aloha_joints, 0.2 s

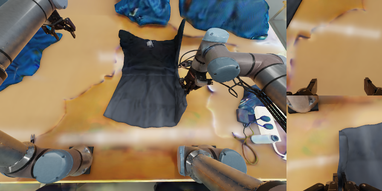R joints 86 -98 119 -97 -89 4, 350 -246 168, -24 3 -97, 14 99 0, 9. L joints 86 -69 75 -95 -90 -14, 650 442 259, 0 0 -100, -17 99 0, 87. Camera 77 1 759, 39 -1 -92, -1 -100 0
[1.492, -1.197, 1.302, -1.662, -1.574, -0.236, 1.00, 1.500, -1.706, 2.076, -1.695, -1.551, 0.078, 0.11]

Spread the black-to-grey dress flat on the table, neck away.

[1.492, -1.197, 1.302, -1.662, -1.574, -0.236, 1.00, 1.453, -1.735, 2.107, -1.724, -1.569, 0.025, 0.00]
